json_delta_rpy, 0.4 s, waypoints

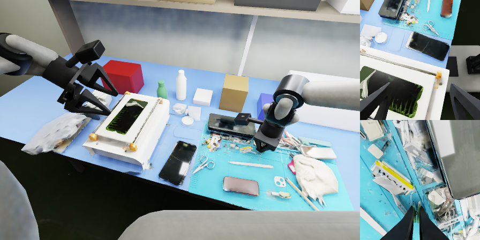R 419 -215 15, 0 -1 -100, 80 -59 0, 7. L 402 232 233, 1 -70 -71, -100 0 -1, 69. Base. Camera 65 60 511, 70 0 -71, 0 -100 0

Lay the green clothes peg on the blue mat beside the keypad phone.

{"right": {"position": {"x": -23.5, "y": 33.6, "z": 41.8}, "rotation": {"roll": -0.2, "pitch": 0.0, "yaw": 9.0}, "grip": 0.02}, "left": {"position": {"x": 0.3, "y": -0.3, "z": 0.3}, "rotation": {"roll": -0.5, "pitch": -0.6, "yaw": 0.1}, "grip": 0.78}}
